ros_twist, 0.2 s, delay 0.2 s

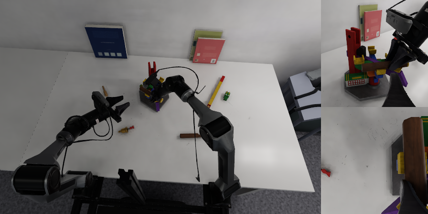R 419 24 145, 27 43 -86, 85 -53 1, 22. L 312 146 240, 68 -71 -18, -72 -69 4, 40. Camera -125 -22 948, 51 1 -86, 5 -100 2

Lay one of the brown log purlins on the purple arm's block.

right_twist: {linear: {x: -0.005, y: -0.001, z: 0.005}, angular: {x: 0.00, y: 0.00, z: 0.00}}
right_gripper: {position: 0.042}
left_twist: {linear: {x: 0.000, y: 0.000, z: 0.000}, angular: {x: 0.00, y: 0.00, z: 0.00}}
left_gripper: {position: 0.041}
